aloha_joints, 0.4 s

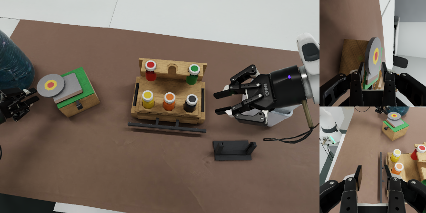R joints -1 -23 14 -129 60 106 -100, 407 -95 350, -7 79 -61, 100 8 -1, 39. L joints -5 -13 35 -157 -96 127 54, 470 507 124, 80 -49 -36, 31 -18 93, 38. Camera 181 24 777, 42 4 -91, 13 -99 1
[-0.089, -0.226, 0.617, -2.737, -1.675, 2.215, 0.950, 0.44, -0.020, -0.398, 0.242, -2.255, 1.053, 1.846, -1.741, 0.45]

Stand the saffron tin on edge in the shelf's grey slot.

[-0.153, -0.089, 0.580, -2.665, -1.816, 2.199, 1.005, 0.43, -0.020, -0.398, 0.242, -2.255, 1.053, 1.846, -1.741, 0.46]
